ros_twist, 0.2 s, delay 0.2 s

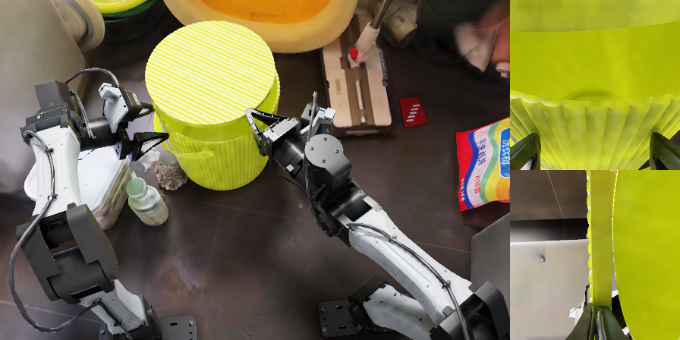R 328 -21 318, 82 56 -5, -5 -3 -100, 5. L 382 170 233, 33 -87 -36, -93 -36 2, 70. Camera -102 19 1032, 41 -4 -91, -10 -100 0

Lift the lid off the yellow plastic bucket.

right_twist: {linear: {x: 0.001, y: 0.000, z: 0.004}, angular: {x: 0.00, y: 0.00, z: 0.00}}
right_gripper: {position: 0.000}
left_twist: {linear: {x: 0.000, y: 0.000, z: 0.000}, angular: {x: 0.00, y: 0.00, z: 0.00}}
left_gripper: {position: 0.070}
